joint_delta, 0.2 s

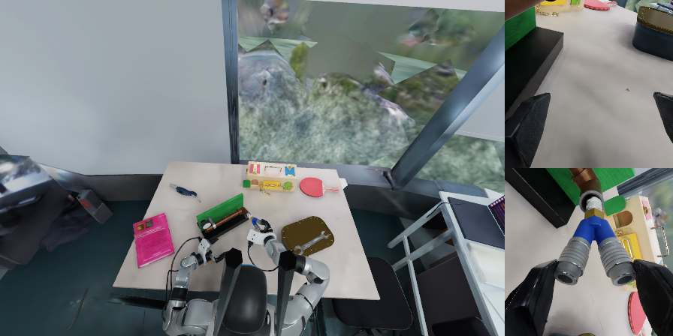R joints -76 -54 58 -31 41 64 -11, 367 -36 166, 81 36 -46, 57 -29 77, 58. L joints -3 34 10 -13 -33 27 -45, 293 136 84, 66 -72 -22, -69 -70 19, 83. Camera -89 -6 1034, 69 3 -72, 8 -100 4

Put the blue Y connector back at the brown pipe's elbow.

R493513515525486489511495
